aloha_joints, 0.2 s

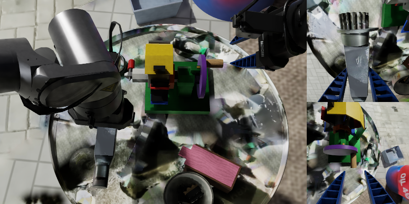R joints -75 -55 49 -66 79 -72 20, 528 -133 167, 18 53 -83, 98 0 21, 42. L joints -109 58 -104 -102 -73 -66 -149, 369 139 111, -1 0 -100, -3 -100 0, 41. Camera 126 34 797, 41 1 -91, 3 -100 0
[-1.904, 1.013, -1.809, -1.780, -1.269, -1.150, -2.593, 0.40, -1.305, -0.957, 0.856, -1.156, 1.373, -1.264, 0.349, 0.41]

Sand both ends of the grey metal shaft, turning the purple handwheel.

[-1.888, 1.035, -1.825, -1.794, -1.303, -1.120, -2.591, 0.00, -1.316, -0.968, 0.851, -1.159, 1.362, -1.287, 0.350, 0.41]
